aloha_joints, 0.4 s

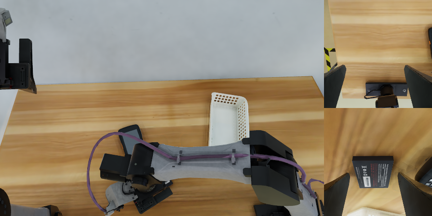R joints 76 130 102 -62 1 -40, 120 56 15, 1 -1 -100, 90 44 0, 72. L joints 11 86 110 -87 5 10, 277 375 307, 47 0 -88, -1 -100 -1, 87. Camera -52 85 725, 52 -8 -85, -8 -100 4
[0.194, 1.493, 1.919, -1.513, 0.087, 0.177, 1.00, 1.331, 2.270, 1.775, -1.086, 0.011, -0.695, 0.82]

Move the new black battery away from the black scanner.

[0.194, 1.493, 1.919, -1.513, 0.087, 0.177, 1.00, 1.331, 2.271, 1.773, -1.085, 0.012, -0.696, 0.37]
